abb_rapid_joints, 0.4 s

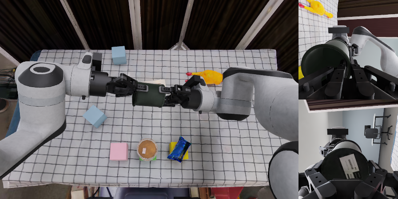R joints -14 23 5 -133 87 74 -110, 463 -53 281, 0 96 27, 0 27 -96, 85. L joints -5 -4 2 -138 -81 103 -2, 460 -3 336, 0 -96 -27, 0 -27 96, 6. Camera 223 -22 838, 37 -1 -93, 0 -100 1
T_ROB_R: MoveAbsJ [-13.8,23.2,4.7,-132.8,87.0,73.9,-109.7], vmax, fine, tool0;
T_ROB_R: g_MoveTo 84.8;
T_ROB_L: MoveAbsJ [-5.2,-3.6,1.7,-137.7,-81.2,103.3,-2.2], vmax, fine, tool0;
T_ROB_L: g_MoveTo 5.5;

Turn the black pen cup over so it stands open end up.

T_ROB_R: MoveAbsJ [-13.9,23.2,4.5,-132.8,86.7,73.8,-110.1], vmax, fine, tool0;
T_ROB_R: g_MoveTo 85.0;
T_ROB_L: MoveAbsJ [-5.3,-3.7,1.9,-137.6,-81.2,102.9,-2.4], vmax, fine, tool0;
T_ROB_L: g_MoveTo 0.2;
